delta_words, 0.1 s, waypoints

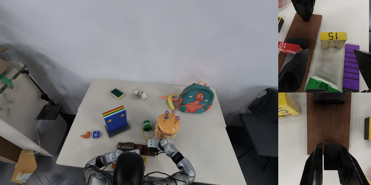R 123 999 323, -42 91 4, 9 0 100, 14. L 25 975 259, 76 65 7, 8 1 -100, 66. Camera 1030, 2 77 64, 100 -3 0

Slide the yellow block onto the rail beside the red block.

R right 1 tipnear 1 close 14 L right 1 down 3 near 6 tipnear 1 open 1
